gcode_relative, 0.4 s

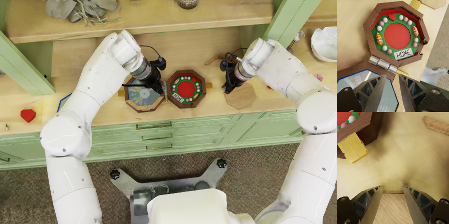R 554 -266 208, 14 20 -97, 80 -60 0, 36. L 537 16 278, -5 -39 -92, -89 -41 22, 21. Camera 89 35 1233, 34 -4 -94, -11 -99 0

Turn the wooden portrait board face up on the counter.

T1 G91 G1 X-9.2 Y-12.5 Z0.0 A0.0 B0.0 C-0.1 S35.7
T2 G91 G1 X-6.5 Y-46.8 Z-0.9 A-1.9 B3.0 C6.8 S20.3
